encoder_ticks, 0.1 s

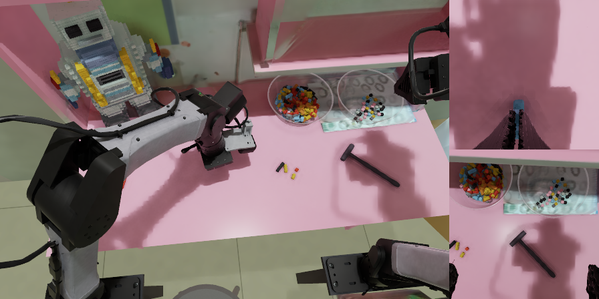R joints -13 77 99 -83 -7 -13, 281 -350 308, 48 1 -88, 2 -100 0, 94. L joints -44 120 89 -53 4 35, 294 14 29, 2 -12 -99, -98 -19 1, 6. Camera 2 24 704, 43 -4 -90, -9 -100 0
1902,2926,3170,1102,1972,1903,94,1552,3417,3057,1449,2097,2443,6

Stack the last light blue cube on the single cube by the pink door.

1902,2926,3170,1102,1972,1903,94,1551,3417,3038,1472,2098,2436,2
